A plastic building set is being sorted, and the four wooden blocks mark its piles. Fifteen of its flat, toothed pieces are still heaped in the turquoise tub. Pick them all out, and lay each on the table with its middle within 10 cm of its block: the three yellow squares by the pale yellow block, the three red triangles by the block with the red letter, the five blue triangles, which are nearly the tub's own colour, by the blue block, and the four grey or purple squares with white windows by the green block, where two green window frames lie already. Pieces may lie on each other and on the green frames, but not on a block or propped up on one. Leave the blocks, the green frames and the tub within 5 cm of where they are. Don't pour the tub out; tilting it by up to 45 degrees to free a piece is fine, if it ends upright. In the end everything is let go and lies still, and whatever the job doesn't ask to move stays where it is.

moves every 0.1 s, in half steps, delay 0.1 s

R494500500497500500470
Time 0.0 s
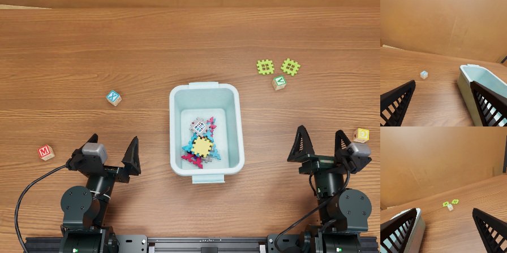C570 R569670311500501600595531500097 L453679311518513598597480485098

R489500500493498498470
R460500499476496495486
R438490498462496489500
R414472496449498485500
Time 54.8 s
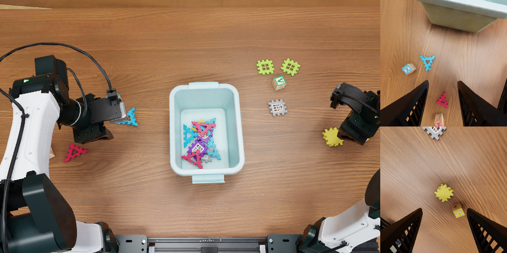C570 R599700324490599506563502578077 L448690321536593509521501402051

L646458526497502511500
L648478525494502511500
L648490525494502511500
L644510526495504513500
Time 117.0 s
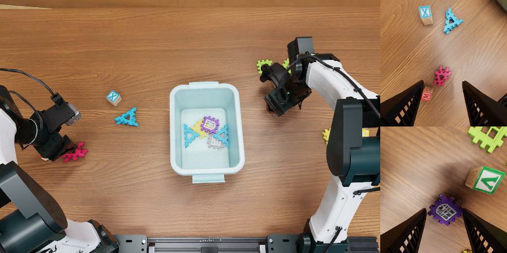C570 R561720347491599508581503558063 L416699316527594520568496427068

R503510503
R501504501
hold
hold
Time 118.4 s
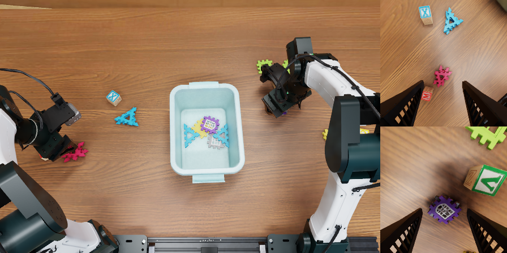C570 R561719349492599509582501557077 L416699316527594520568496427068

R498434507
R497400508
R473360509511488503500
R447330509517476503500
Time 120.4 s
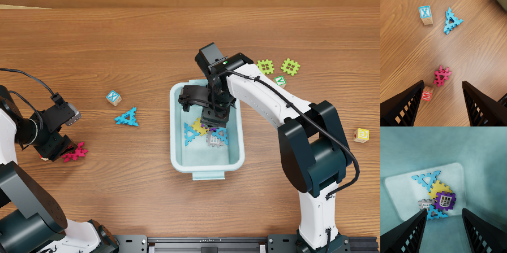C570 R510711335483599499515504599060 L416699316527594520568496427068

R495510486496496501500
R495510486496496501500
R496510484496496501500
R495508483496496501500
R493506487496496501500
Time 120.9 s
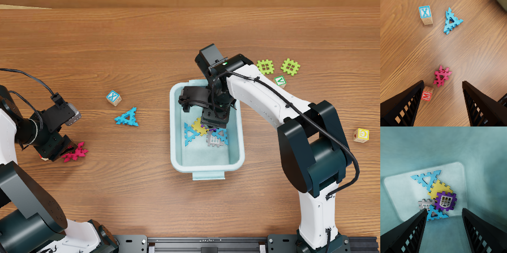C570 R510712334484599498514504599060 L416699316527594520568496427068

R493502493
R497500497
hold
hold
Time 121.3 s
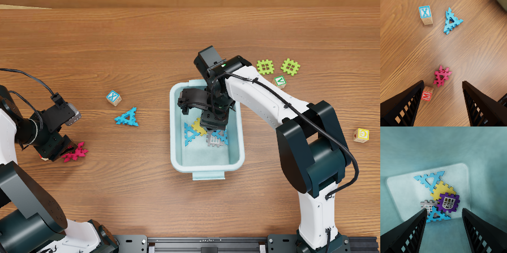C570 R509712333483598497513505599060 L416699316527594520568496427068

hold
hold
R503512509502520493500
R501524518506540486500
R502534517506536486500
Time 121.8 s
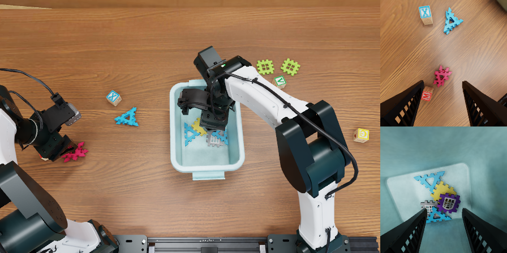C570 R509713334483599497516505599060 L416699316527594520568496427068

R505538511503526489500
R511534506502516493500
R511532506503512494500
R510524504503508494500
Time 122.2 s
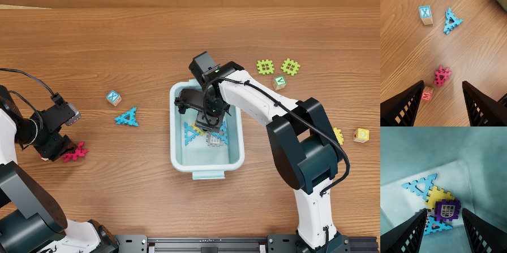C570 R508719335486599500526504596060 L416699316527594520568496427068

R510516504503506494500
R510510504503506494500
R507504504503506494500
R507504504502506496500
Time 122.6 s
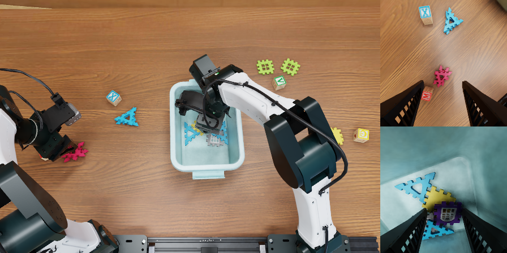C570 R508721335487599500527504596060 L416699316527594520568496427068

R507504504502504496500
R507502504503504497500
R506502506
R504500504
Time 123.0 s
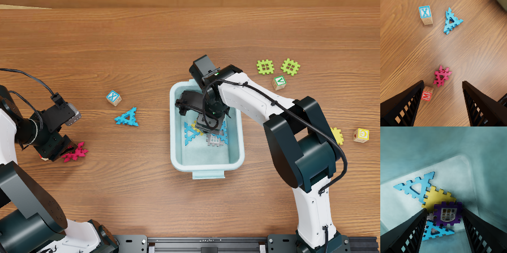C570 R508721335487599500528504596060 L416699316527594520568496427068

R503498503
R503498503
hold
hold
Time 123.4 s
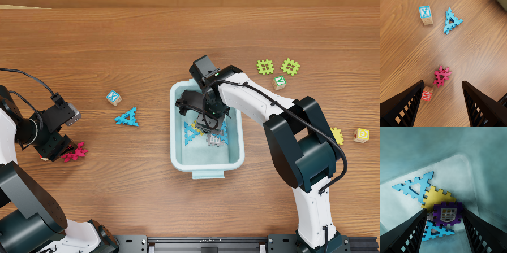C570 R509722335488599501529503596060 L416699316527594520568496427068

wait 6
R501498501501500499479
R501498501501500499479
R503500500501500499490
R501500499499500499495
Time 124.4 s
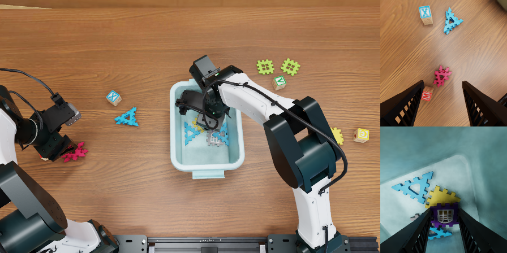C570 R509721335488599501529502596044 L416699316527594520568496427068

R501500499499500499495
hold
R496486507503500500506
R493472515506500503500
R491466517
R490458518506500503500
R488420517506500506500
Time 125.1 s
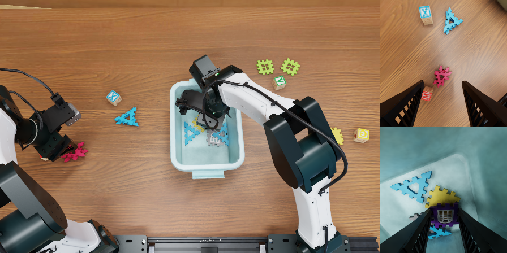C570 R509721335489599502529502596044 L416699316527594520568496427068

R483386517507500507500
R480348516508500512500
R480322516512500513500
R499334487511500514500
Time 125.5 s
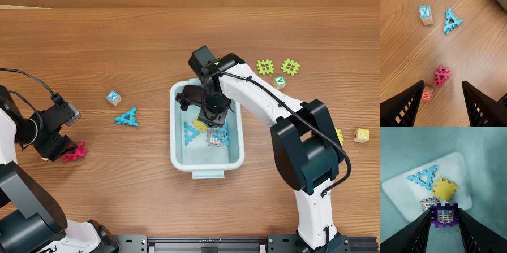C570 R511706334493600498530504595044 L416699316527594520568496427068

R521358455510500513500
R540396429505500511500
R549432415504498510500
R536468433501498507500
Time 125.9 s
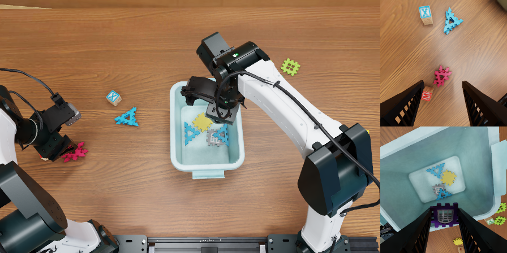C570 R515689327491600502530500596044 L416699316527594520568496427068

R522490457500498506500
R506496480498498507500
R499492493500498508500
R494484500503498509500
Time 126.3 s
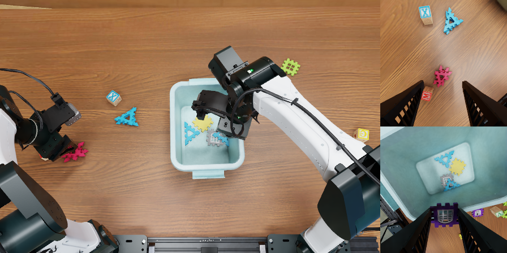C570 R521689319492600501530502595044 L416699316527594520568496427068

R493484501503498509500
R492482500503498509500
R492482500503498509500
R492484500503498509500
R492488500501498507500
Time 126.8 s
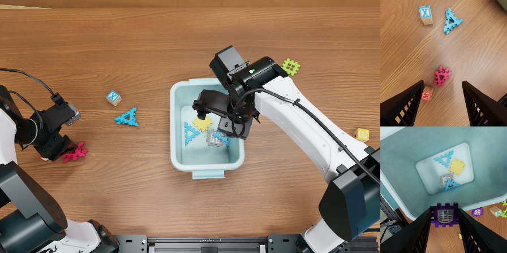C570 R521688319491600502530501595044 L416699316527594520568496427068

R493494498
R494498500
hold
hold
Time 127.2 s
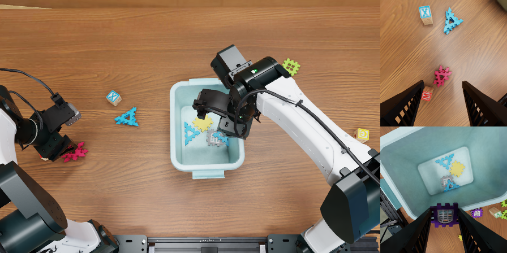C570 R520687319488599502529502596044 L416699316527594520568496427068

hold
hold
R506494506500504500500 L510492502499498499460
R512488510501508499500 L518482502499496499460
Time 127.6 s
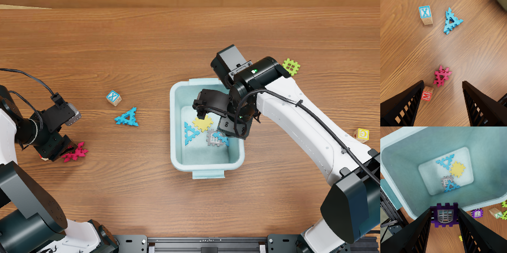C570 R520687319488599502529502596044 L416699316527594520568496427058

R540490534500526497500 L559452507496488496460
R568490554500542494500 L593422514494480494472
R601512577500564492500 L630420523492470491487
R620540588496576487500 L648432525489458488500
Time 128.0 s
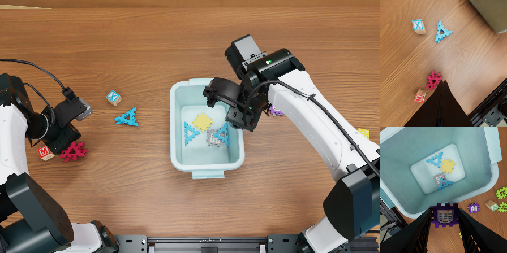C570 R527684325487599505542500591044 L428692317529594517569492429000

R631584591490584484500 L661472512481450485500
R631612597490586484500 L661500501474444484500
R617624582490578484500 L660502508475442482500
R603628568490570487500 L658502515476440484500
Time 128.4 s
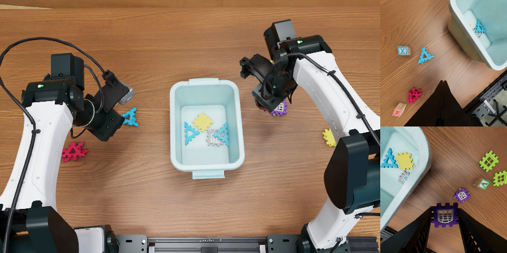C570 R548696341494600508576500565044 L457685320533593516577483439000

R571616543492552488500 L658504518475440485500
R549606522492536491500 L656508522475440488500
R525586503492522491500 L656526525475440488500
R514578486487512493500 L655542524473440489500
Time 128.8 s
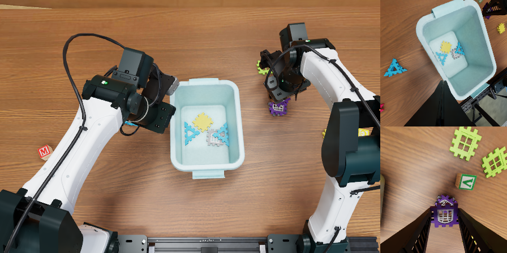C570 R559712352499600510590497543044 L490684322539591515586470459000

R509564478487508493500 L644574523475442491500
R508552479487504493500 L632598523476446492500
R508542479489504494500 L590616511477454499500
R508538482489504494500 L555624500479464504500
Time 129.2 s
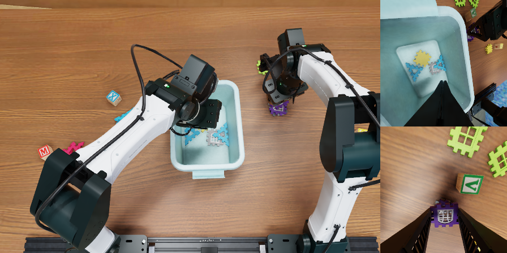C570 R559716351499600509591497541044 L513695325543589515589461479000

R506536480489504494500 L521600502486474505500
R506536480489504494500 L500586497488482508500
R506536480489504494500 L492562497494488508500
R506530483490502493500 L493544498498494507500
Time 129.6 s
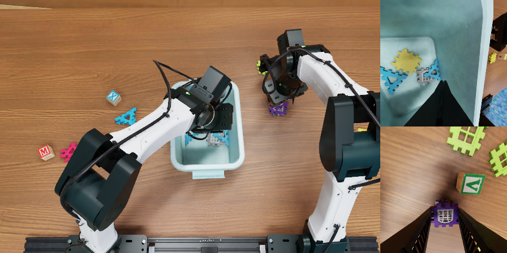C570 R560718350500600507591497540044 L520706327543589515590458492000

R504516490494502494500 L492536494497496508500
R504504496 L490536493497498508500
L490538493497498508500
L490538493497498508500
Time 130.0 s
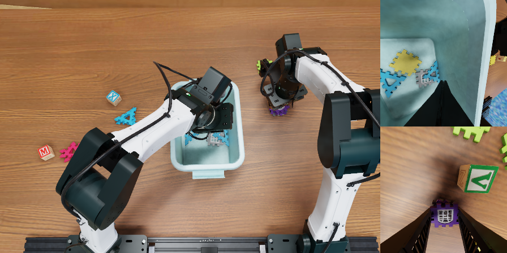C570 R561721349503600504592496539044 L520706327544589516590457492000

L489538491496498510500
L489538491496498510500
L489532491497498508500
L493518496
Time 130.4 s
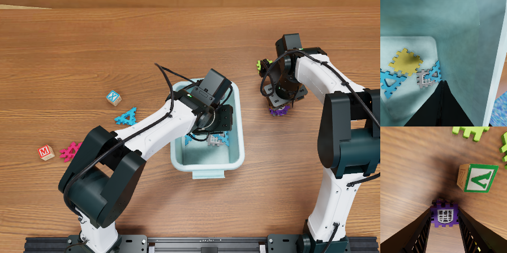C570 R561721349503600504592496539044 L519709326541590515591459493000

L497506500
hold
hold
hold
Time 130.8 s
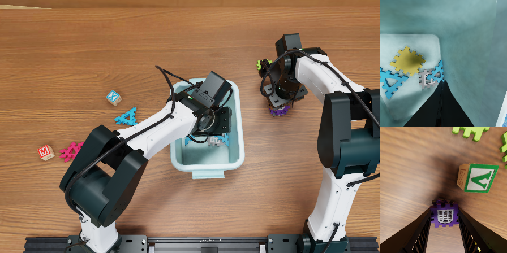C570 R561721349503600504592496539044 L518710326540590515592461494000

hold
R499500501499500501516 L514504509501500499514
R499500501500500503516 L528508515504500496506
R499500501501500501509 L518526508501500499500
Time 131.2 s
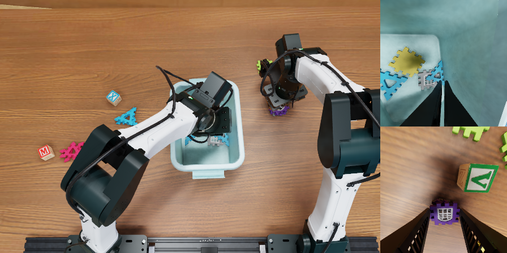C570 R561721349503600504592496539059 L520712327540590515592461493009

L504534499499500501500
L497532497
L496534496
L497524497
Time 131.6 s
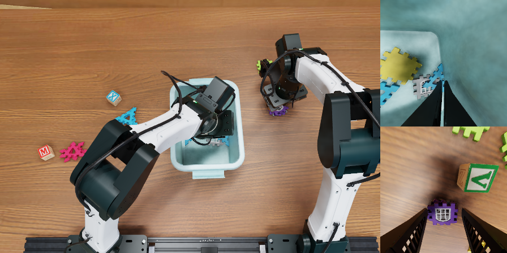C570 R561721349503600504592496539059 L521717327540590515592461493003

L499514499
L500506500
hold
hold
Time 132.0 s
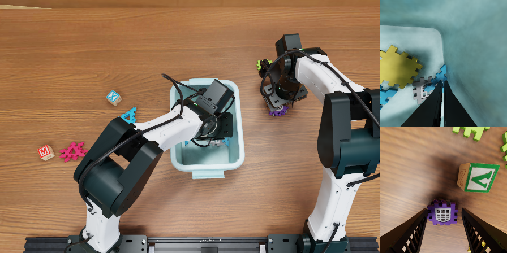C570 R561721349503600504592496539059 L520720326539591515592461494003

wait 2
R498484510503500500500 L500506500
R498470518506500500500 L500512500
R498440518 L499518499
R498412518507500502500 L497520497
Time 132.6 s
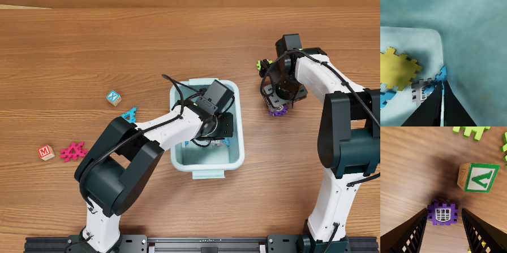C570 R561720348503600503592496539059 L521720327540590516592460493003

R499388523510500502500 L492520494
R498370527513500502500 L486520491497500506500
R496386528516498502500 L470518495494496508500
R497410525516498502500 L455518502494494511500
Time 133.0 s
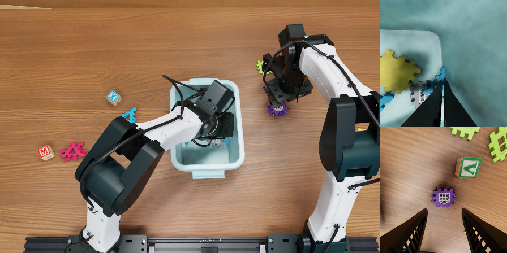C570 R561709347503600499592497539059 L521720327541590517591460493003

R497440517513498502500 L452518499495494513500
R497456517510498502500 L448518497495494515500
R497460517511498500500 L442518494495494518500
R497460520513498502500 L438516493497494520500
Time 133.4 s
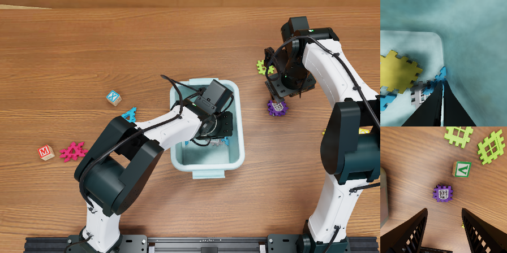C570 R561705347503600500592497539059 L520720328541590517591460494003

R497460520513500502500 L435518493498494521500
R498460518513500502500 L435518493498496524500
R498464518510500502500 L438516493499496523500
R498474513507500502500 L442516494498498521500
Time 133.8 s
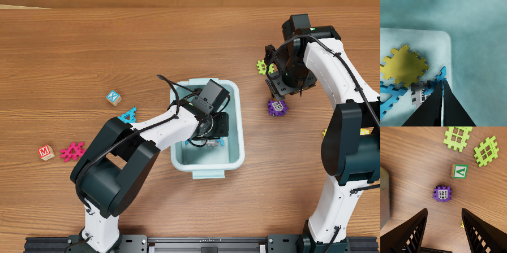C570 R561702349503600503592496539059 L517720327537591517593463496003

R498490504 L448518494498498518500
L455518496498498516500
R500504497 L458518496498498516500
R500504497 L456518495498498516500
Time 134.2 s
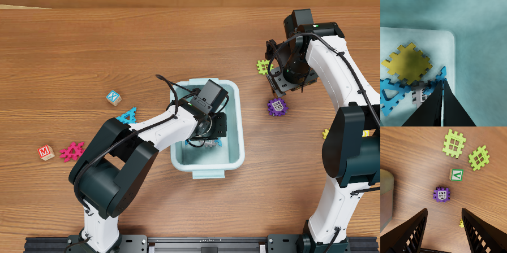C570 R561700350503600505592496539059 L515720327535592517594465496003

L456512495498498516500
L462508495500498514500
L473486504501498510500
L484464512504498507500
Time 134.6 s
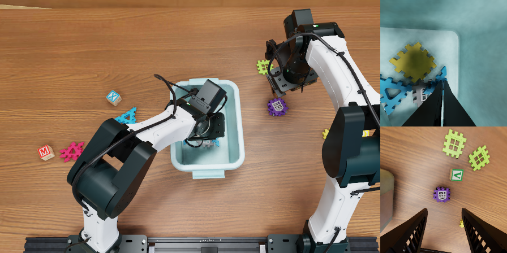C570 R561700350502600505592496539059 L513720327532593517595468496003

L490446515
L500428520507500499500
L514422520510502496540
L531416521513504496540
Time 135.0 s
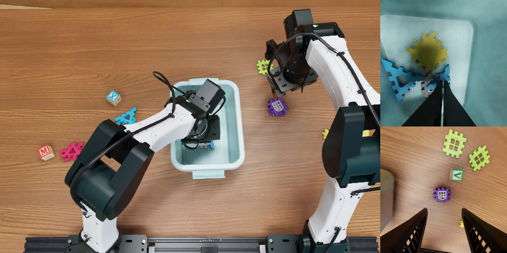C570 R561700350502600505592496539059 L508719323523597511597477499024

L529414522513500507527
L522414518509494521510
L518444519508490526505
L514484520508486528500
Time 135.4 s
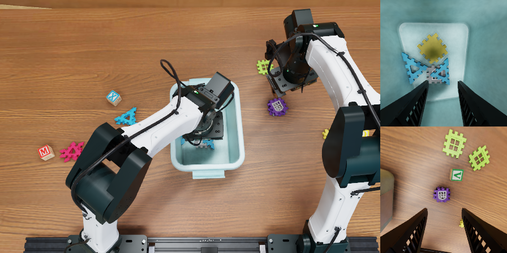C570 R561700350502600505592496539059 L509710323511599512599489499052

L502516514504486524500
L501518507502488517500
L511496514507492504500
L518482519509494497500
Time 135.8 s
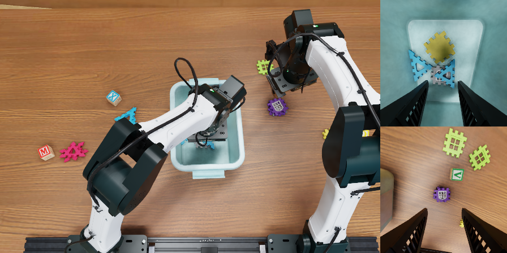C570 R561700350502600505592496539059 L506716322496599510600504504052

L522478518507496493500
L522478515504498493500
L524480513504498493500
L524480513504498493500
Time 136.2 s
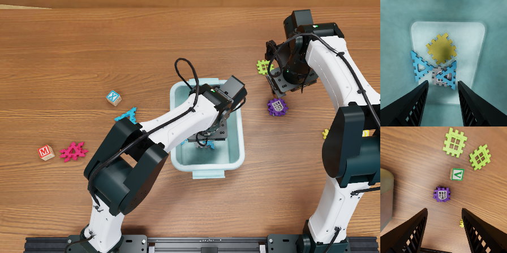C570 R561700350502600505592496539059 L506715324495599511600504505052

L517486509503498494500
L511492503
L506496500
L504498499
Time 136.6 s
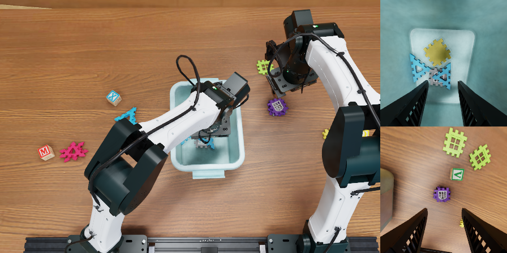C570 R561700350502600505592496539059 L508713325497599513600502506052

hold
hold
L501494499
L501486499
L500450500
